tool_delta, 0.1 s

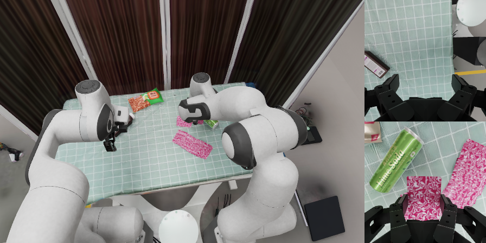R 91 1013 649, 1 100 4, -18 4 -98, 51. L -264 825 420, 0 100 -1, 6 -1 -100, 85. Camera 1126, 1 85 53, 100 -2 0

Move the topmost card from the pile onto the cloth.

R545514495501500504483
